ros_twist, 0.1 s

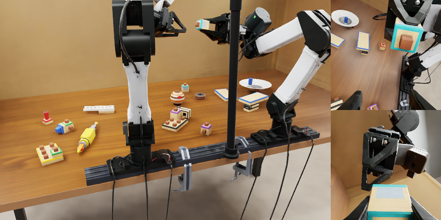R 203 -36 380, 2 98 21, 28 -20 94, 31. L 208 53 366, 3 -91 -41, -91 -20 37, 46. Camera -722 420 517, 87 -30 -40, -33 -95 -1

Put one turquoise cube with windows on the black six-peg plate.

right_twist: {linear: {x: -0.003, y: -0.002, z: 0.004}, angular: {x: 0.00, y: 0.00, z: 0.00}}
right_gripper: {position: 0.000}
left_twist: {linear: {x: 0.009, y: -0.002, z: 0.025}, angular: {x: -0.19, y: -0.13, z: -0.14}}
left_gripper: {position: 0.045}
